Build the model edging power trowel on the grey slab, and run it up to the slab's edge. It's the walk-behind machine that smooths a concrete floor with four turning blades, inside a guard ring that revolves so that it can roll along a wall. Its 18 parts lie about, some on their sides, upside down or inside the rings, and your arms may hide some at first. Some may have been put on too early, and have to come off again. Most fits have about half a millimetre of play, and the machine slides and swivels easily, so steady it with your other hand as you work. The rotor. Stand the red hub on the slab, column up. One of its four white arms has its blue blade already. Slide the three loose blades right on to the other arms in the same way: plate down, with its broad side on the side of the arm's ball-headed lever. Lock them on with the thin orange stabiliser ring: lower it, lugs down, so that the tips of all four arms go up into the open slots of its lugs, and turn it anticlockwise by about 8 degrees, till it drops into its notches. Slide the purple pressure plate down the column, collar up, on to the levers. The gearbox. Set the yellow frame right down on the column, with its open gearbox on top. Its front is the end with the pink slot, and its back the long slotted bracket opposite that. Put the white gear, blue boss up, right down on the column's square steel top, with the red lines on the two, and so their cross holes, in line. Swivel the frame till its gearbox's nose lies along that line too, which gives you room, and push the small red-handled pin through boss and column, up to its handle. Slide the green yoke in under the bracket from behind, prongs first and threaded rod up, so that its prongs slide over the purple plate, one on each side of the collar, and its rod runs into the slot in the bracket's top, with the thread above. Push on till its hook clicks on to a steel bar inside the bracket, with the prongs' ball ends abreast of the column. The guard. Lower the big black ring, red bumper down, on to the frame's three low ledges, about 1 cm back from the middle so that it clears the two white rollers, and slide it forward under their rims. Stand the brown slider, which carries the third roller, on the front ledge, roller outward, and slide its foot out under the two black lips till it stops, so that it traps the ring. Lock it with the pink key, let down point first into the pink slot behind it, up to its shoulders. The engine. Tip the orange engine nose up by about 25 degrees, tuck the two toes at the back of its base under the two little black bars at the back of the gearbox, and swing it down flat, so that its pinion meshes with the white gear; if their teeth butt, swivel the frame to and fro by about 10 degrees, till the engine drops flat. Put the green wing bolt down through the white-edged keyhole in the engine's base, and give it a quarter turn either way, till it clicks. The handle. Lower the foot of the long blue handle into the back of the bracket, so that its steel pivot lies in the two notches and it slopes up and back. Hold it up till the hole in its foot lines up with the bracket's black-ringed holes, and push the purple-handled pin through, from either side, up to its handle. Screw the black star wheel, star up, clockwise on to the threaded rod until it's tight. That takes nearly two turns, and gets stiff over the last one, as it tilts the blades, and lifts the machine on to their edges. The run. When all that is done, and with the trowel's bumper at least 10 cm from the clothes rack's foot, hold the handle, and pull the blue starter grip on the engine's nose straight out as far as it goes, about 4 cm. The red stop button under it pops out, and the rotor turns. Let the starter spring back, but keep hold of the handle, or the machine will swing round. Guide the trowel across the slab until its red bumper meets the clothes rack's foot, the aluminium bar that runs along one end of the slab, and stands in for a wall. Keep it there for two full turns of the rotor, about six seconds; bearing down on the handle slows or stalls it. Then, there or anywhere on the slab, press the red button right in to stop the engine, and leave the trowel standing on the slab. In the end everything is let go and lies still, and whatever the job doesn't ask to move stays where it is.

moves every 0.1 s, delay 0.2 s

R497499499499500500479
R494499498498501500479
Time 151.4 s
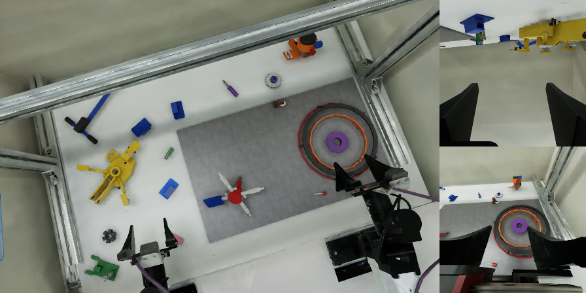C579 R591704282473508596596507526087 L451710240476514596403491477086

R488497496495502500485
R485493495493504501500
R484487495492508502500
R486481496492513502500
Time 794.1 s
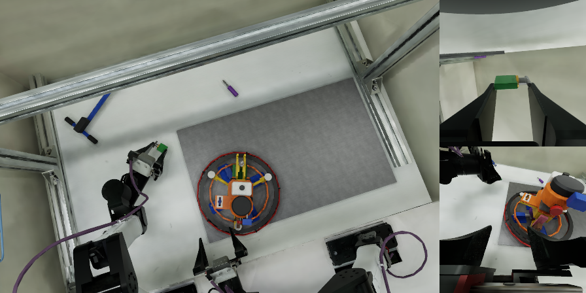C579 R496718231466513593593490535085 L454724296544515588412490546041

L507517493487516519490
L508517492486516519490
L508516492486517519490
L511515491486518520490
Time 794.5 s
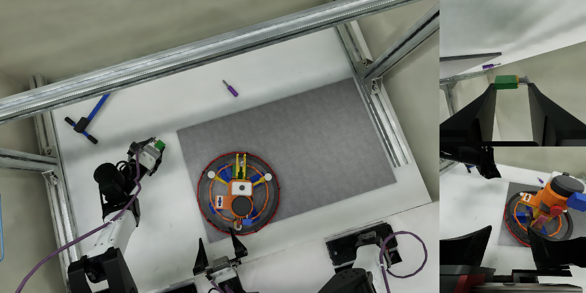C579 R496718231466513593593490535085 L453723298550529581421478557041

L512515489486519520490
L512516488486519521490
L509517488485518522490
L507520488484518523490
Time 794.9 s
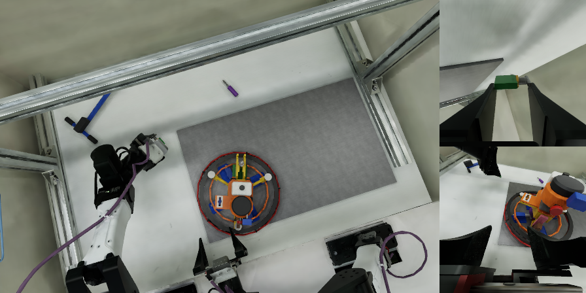C579 R496718231466513593593490535085 L454722300555545570436469570041

L507525487483518523490
L506532485481518523490
L506538483480518523490
L504537482480518523490
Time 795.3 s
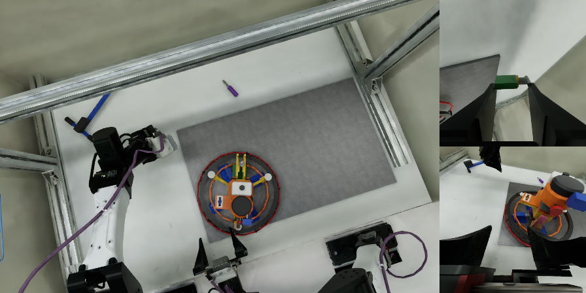C579 R496718231466513593593490535085 L456717302554559560456460580041

L504534483480518524490
L503531484481518524490
L502531484481518524490
L501532483481518524490
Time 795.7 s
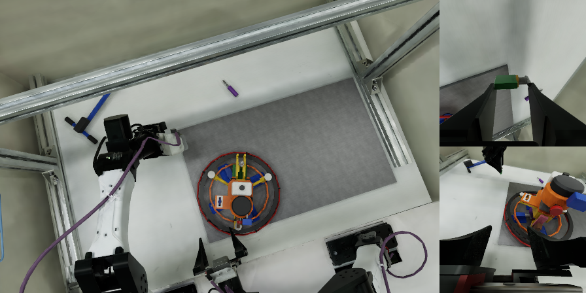C579 R496718231466513593593490535085 L457719303547576545477461589041

L500532483480518524490
L499531483480518524490
L499530483481518525490
L499530482481518525490
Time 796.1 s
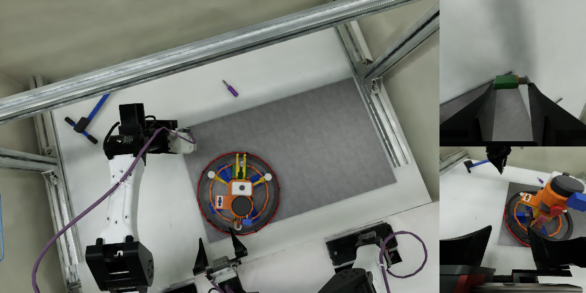C579 R496718231466513593593490535086 L458721304535588532500466594041

L498529482480518525490
L497528483481518525490
L495528483481517524490
L494528480482514520490
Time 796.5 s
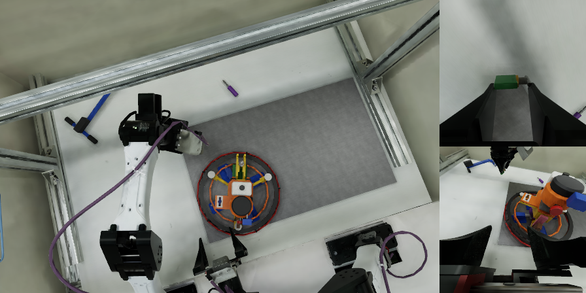C579 R496718231466513593593490535086 L459723306520596520521476595041

L494527481483511517490
L494527481486508512490
L494528483488505509490
L496527484489504506490
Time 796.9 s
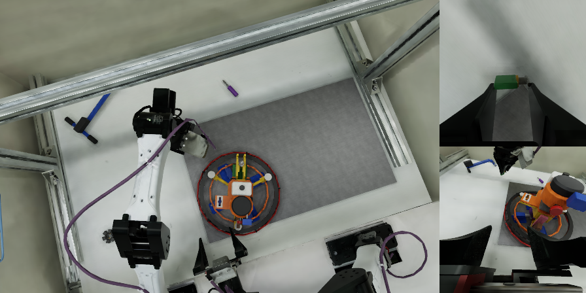C579 R496718231466513593593490535086 L459725306506599512535487593041

L497530484489503505490
L499533484489503504490
L499534484489502504490
L499533484489502504490
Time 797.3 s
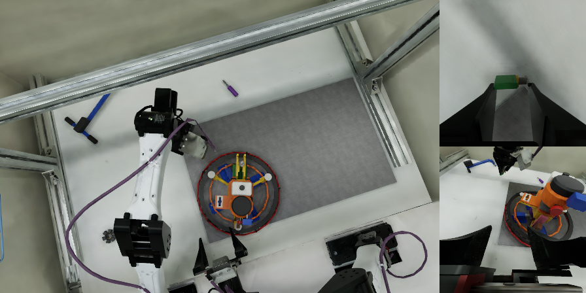C579 R496718231466513593593490535086 L458725305503599511537489592041

L500531485490502503490
L500529485490502503490
L500528485490502503490
L500526485490502503490
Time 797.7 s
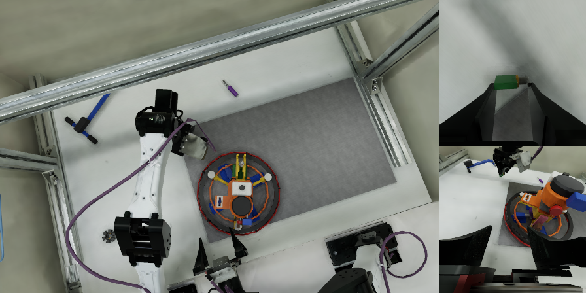C579 R496718231466513593593490535086 L458727305502599510537490592041

L500524486491502503490
L500517490494502502490
L500506494497501501490
L499498498
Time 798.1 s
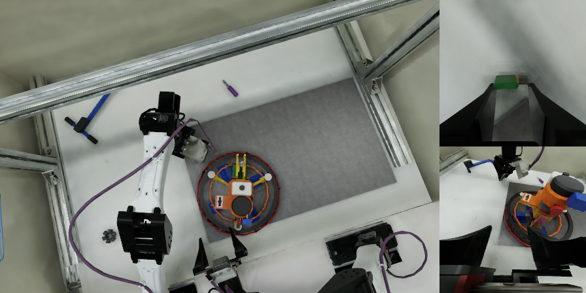C579 R496718231466513593593490535086 L458733302500600504538496592041

L499496500
L499496500
L500496500
L500496500
L500496500
L500496500
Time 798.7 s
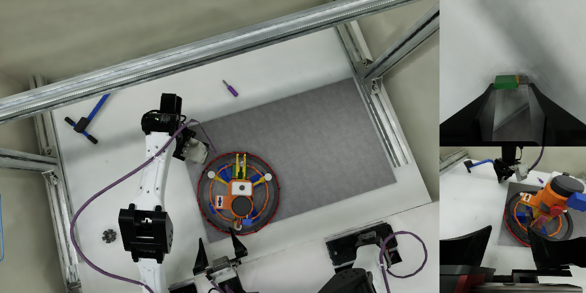C579 R496718231466513593593490535086 L458735301500600502539499592041

L500496501
L500497501
L500496501
L500497501
L500497501
L500497501
L500497501
L500497501
L500497501
L500497501
L500498501
L499498501
L499499501
L499500501
L499502501
L499503501
L499504501
L500504501
L500505501
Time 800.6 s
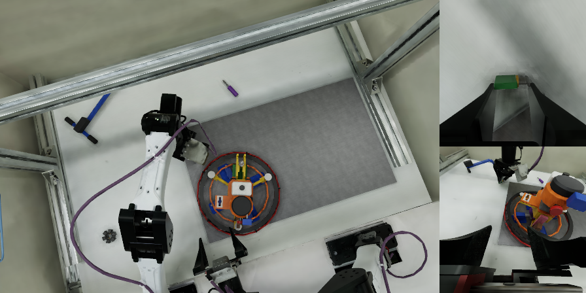C579 R496718231466513593593490535086 L458735301500600501539499592041

L500505502
L499506502
L499507502
L499507502
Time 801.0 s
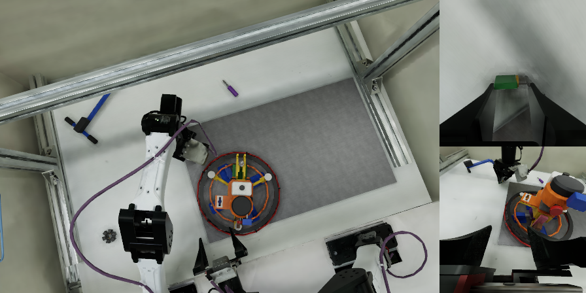C579 R496718231466513593593490535086 L458735301500600502539499592041

L499508501
L499508501
L500508501
L499508501
L499508501
L500500500
